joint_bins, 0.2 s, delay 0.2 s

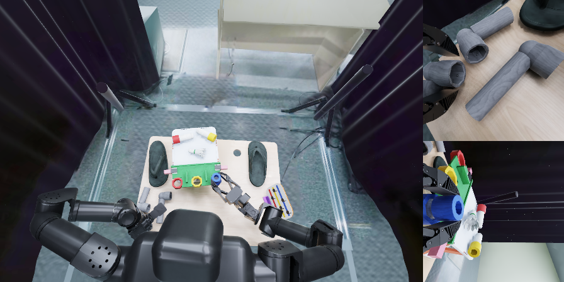R joints -27 -62 85 -110 -32 -36 -18, 362 -64 204, 67 74 2, 74 -68 2, 43. L joints -79 69 -133 -137 98 43 67, 169 294 24, 21 22 -95, -69 -66 -30, 60. Camera 58 -46 1233, 44 1 -90, 5 -100 1

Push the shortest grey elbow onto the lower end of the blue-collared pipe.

128 128 128 128 128 128 128 0 128 128 128 128 128 128 128 54
